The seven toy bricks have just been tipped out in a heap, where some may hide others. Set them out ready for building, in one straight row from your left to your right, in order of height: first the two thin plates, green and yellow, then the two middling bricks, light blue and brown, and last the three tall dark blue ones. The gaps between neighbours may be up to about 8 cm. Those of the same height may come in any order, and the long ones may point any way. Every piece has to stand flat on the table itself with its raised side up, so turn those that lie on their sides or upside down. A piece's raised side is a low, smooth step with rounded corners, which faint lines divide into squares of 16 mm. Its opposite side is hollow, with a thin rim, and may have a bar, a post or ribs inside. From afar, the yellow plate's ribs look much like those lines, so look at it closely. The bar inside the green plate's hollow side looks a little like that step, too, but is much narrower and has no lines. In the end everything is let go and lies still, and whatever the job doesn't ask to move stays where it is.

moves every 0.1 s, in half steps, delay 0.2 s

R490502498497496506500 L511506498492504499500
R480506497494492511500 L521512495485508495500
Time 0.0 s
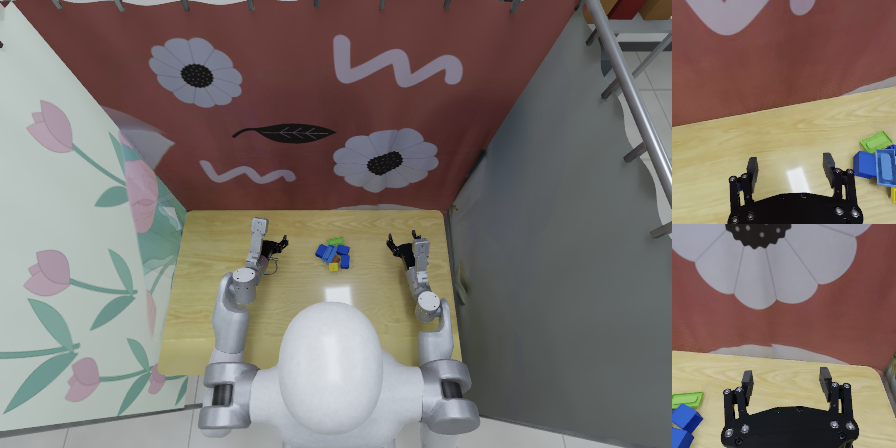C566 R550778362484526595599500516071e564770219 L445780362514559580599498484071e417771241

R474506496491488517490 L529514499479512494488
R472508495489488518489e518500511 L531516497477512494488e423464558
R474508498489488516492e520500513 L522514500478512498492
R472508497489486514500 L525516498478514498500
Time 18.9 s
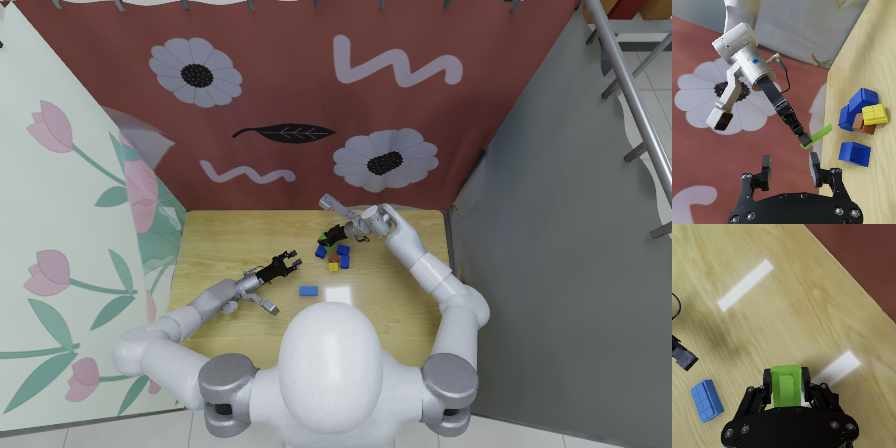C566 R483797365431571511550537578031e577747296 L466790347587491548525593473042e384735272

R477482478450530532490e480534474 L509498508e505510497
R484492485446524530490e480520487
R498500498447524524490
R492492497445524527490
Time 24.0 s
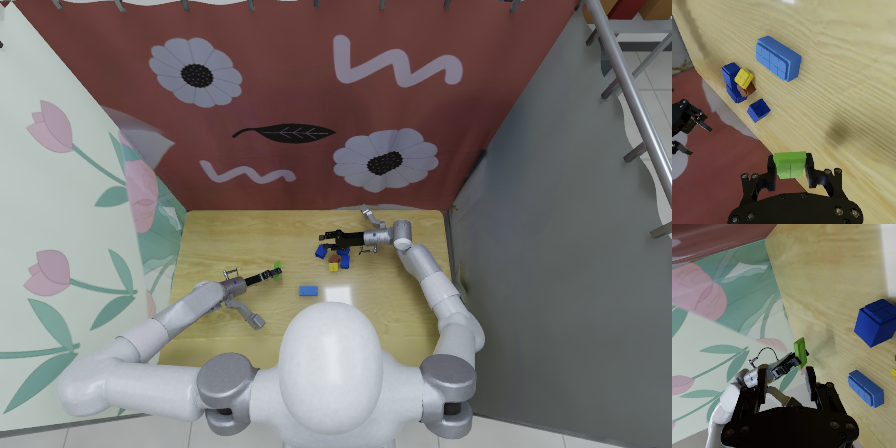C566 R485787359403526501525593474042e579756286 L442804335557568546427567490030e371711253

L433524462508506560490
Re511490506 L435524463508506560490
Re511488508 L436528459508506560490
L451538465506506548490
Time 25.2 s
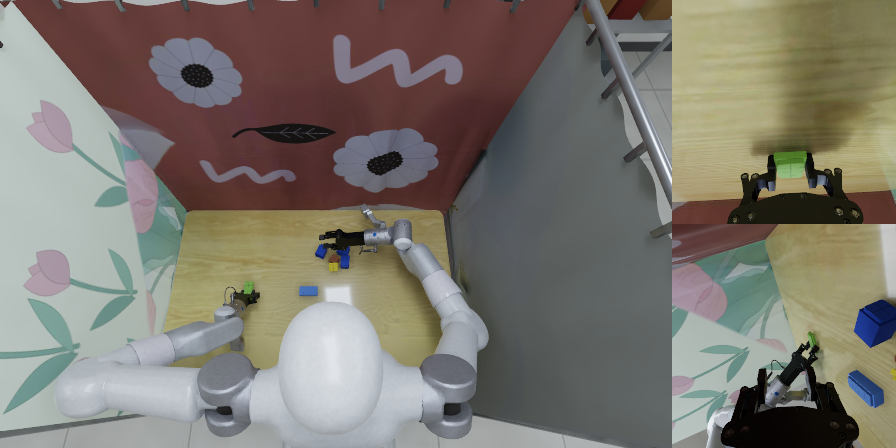C566 R485787359404526502525593474042e581754287 L418821324500585553400500500030e371712253

hold
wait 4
L500500500500500500515
L500500500500500500515
L500500500500500500513
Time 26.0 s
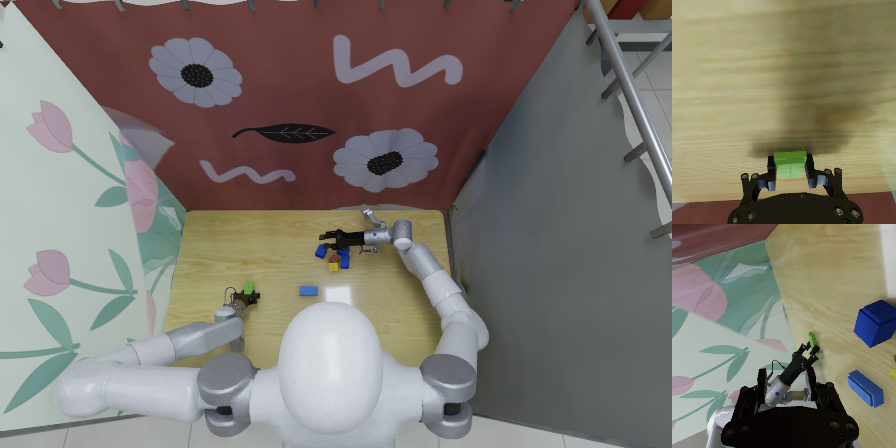C566 R485788359404526502525593474042e581754287 L418821324500585553400500500032e371712253

hold
hold
hold
hold
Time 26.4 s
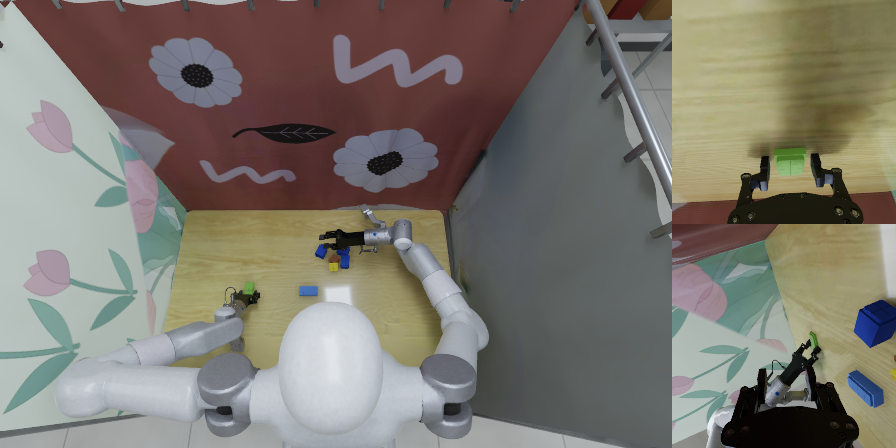C566 R485787359404526502525593474042e581754287 L418821324500585553400500500045e371712252

L499488496
L499476492
L499452492
L499436494
L498440498
L498454502
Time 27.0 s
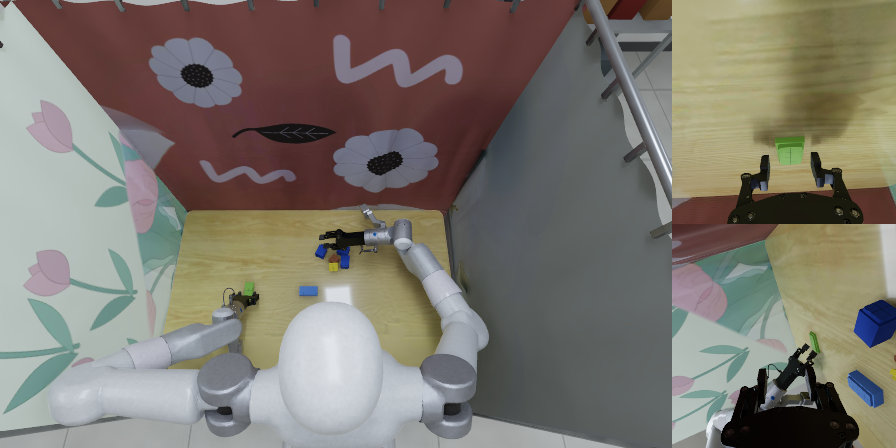C566 R485787359404526502525593474042e581754287 L418813321501585552400501500045e370708249

L499474504
L499488504
L500496502
L500496502
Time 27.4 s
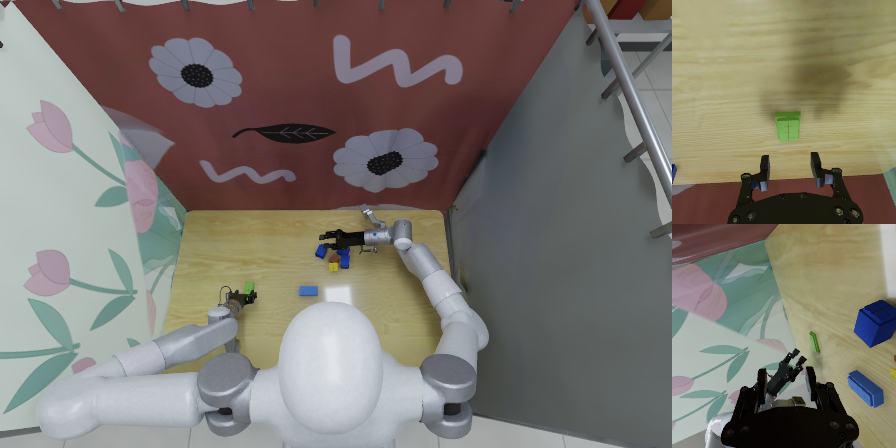C566 R485787359404526502525593474042e581754287 L418808321501585553400501500045e370705245

L499496504
L499496504
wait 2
R500502498e500500500
R499506496500500498500e500502498
R497512493503500496500e499506494
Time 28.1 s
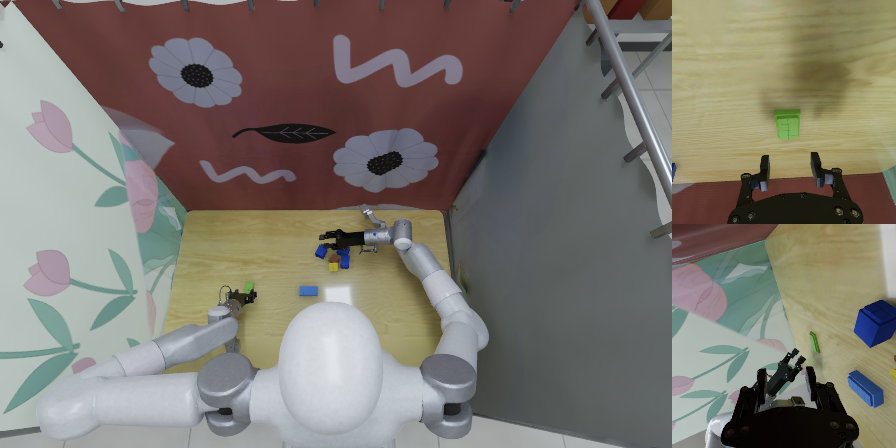C566 R485787359403526502525593474042e581755287 L418808322501585553400500500045e370705245

R497518491507500495500e498508489
R495518491509500493500e498512488
R494522489512500492500e496514485
R492524487513500492500e497516481
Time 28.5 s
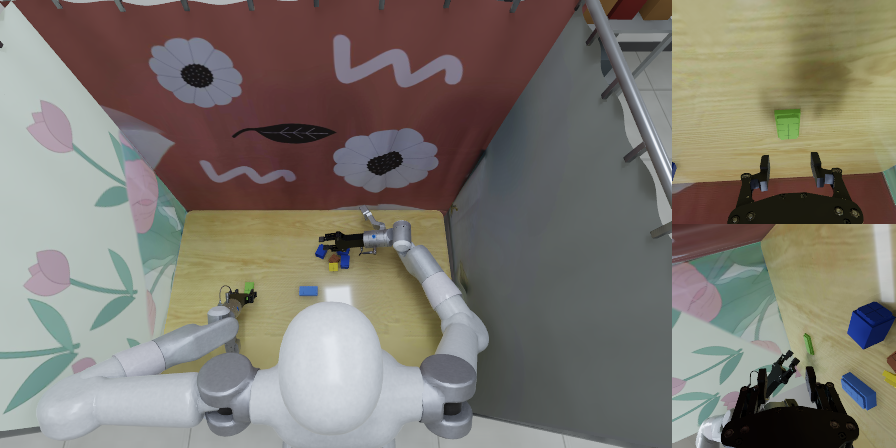C566 R485791358405530503529593478042e581756285 L418808322501585553400500500045e370705245

R490524484513500492500e495518479
R492526487516500490500e496518475
R494524489520500491500e496520473
R496524489522500489500e497520469
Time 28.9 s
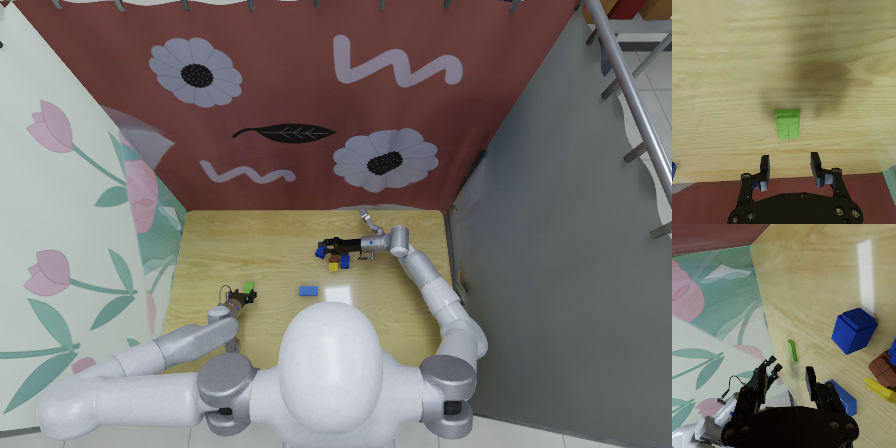C566 R484795356407536506535593487042e581758282 L418808322501585553400500500045e370705245

R498522489524502490500e498522465
R499518492526502490500e498522463
R503516492528502489500e496522461
R505512497531502487500e496520461
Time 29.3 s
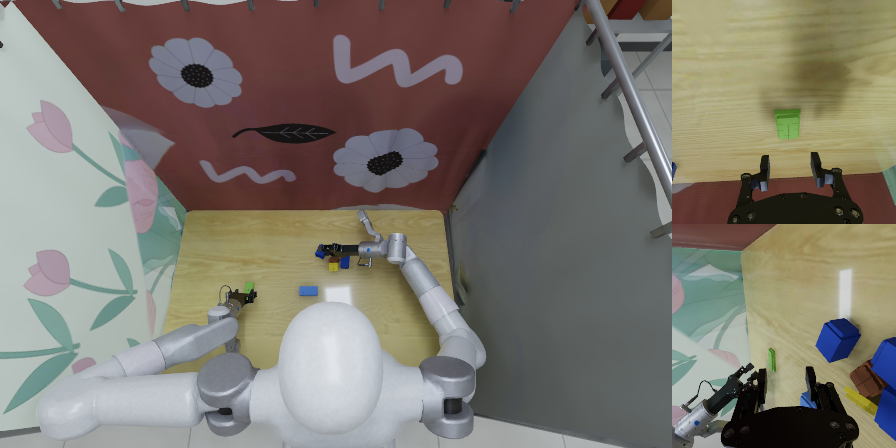C566 R485801355411543515544589506042e580762275 L418808322501585553400500500045e370705245

R509508497531502487500e497520459
R512504500533502487500e495518457
R516500503533504487500e495518455
R516496501533502487500e497516455
